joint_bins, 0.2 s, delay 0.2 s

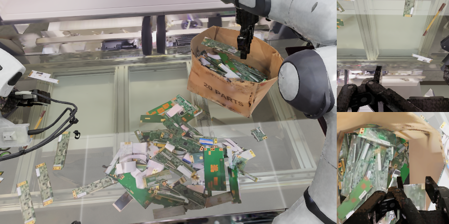R joints 3 28 0 -81 -5 91 -57, 610 -291 252, -32 -10 -94, -82 52 23, 38. L joints 1 -63 9 -161 6 127 2, 350 362 388, 47 1 -88, -2 100 0, 88. Camera -68 42 950, 54 -5 -84, -9 -100 0

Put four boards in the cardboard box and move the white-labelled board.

128 139 128 118 128 150 129 0 128 128 128 128 128 128 128 255
